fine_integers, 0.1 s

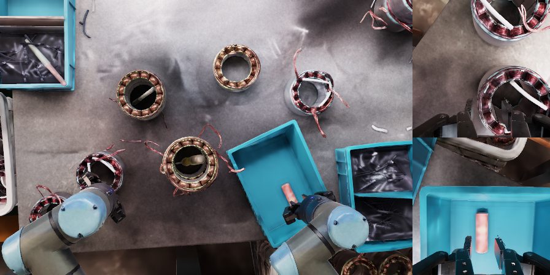R 378 -582 87, -1 0 -100, -43 90 0, 33. L 413 -92 105, 0 1 -100, 77 64 1, 41. Camera 560 -254 1158, -1 -8 -100, 0 -100 8
37835,-58249,8722,6836,-30594,-18,3280,41274,-9195,10506,-13315,-28452,-115,4056

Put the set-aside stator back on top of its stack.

38435,-57537,13898,4734,-30995,-10,2580,40587,-5878,14049,-13223,-28512,-100,4613
